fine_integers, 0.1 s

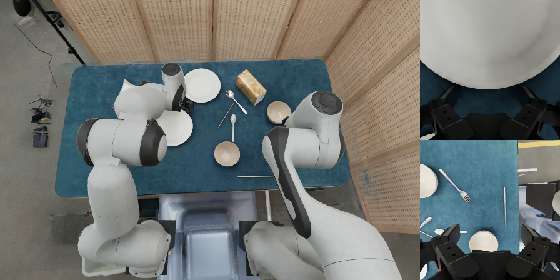R 329 -263 308, 1 0 -100, -100 4 -1, 85. L 618 147 9, 0 0 -100, 33 94 0, 85. Camera 72 4 1107, 32 -1 -95, 1 -100 1
32893,-26261,30805,-21740,22611,-123,8499,61807,14728,870,-5278,-30957,37,8498

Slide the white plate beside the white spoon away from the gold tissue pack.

32890,-26261,30801,-21741,22612,-122,8500,58551,15833,1670,-5047,-30979,-60,8493
